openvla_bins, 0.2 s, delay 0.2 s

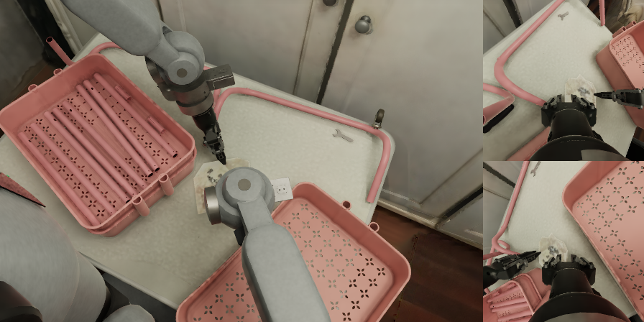R -16 96 865, -7 15 99, 19 97 -13, 31. L -45 -10 923, 25 61 75, 20 72 -66, 30. Camera 833, 0 -46 -89

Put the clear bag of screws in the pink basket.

128 128 127 128 128 128 75 128 128 128 128 128 128 75
